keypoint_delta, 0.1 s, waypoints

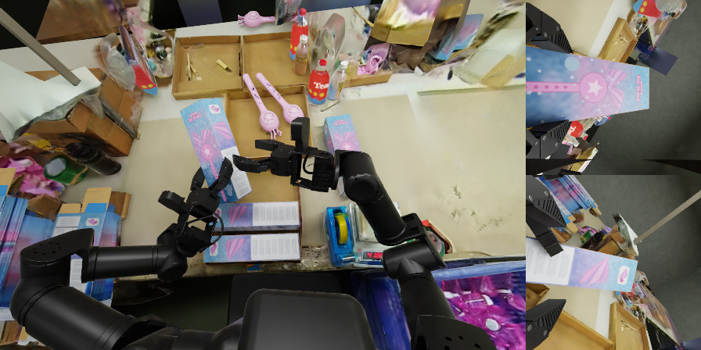R -114 613 322, -88 28 39, 48 54 69, 107. L -200 666 313, 14 22 97, 85 -53 -1, 94. Camera 909, -7 93 36, 100 8 0

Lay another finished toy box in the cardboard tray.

R491497506497488502499508498 L509495495476505500528475504
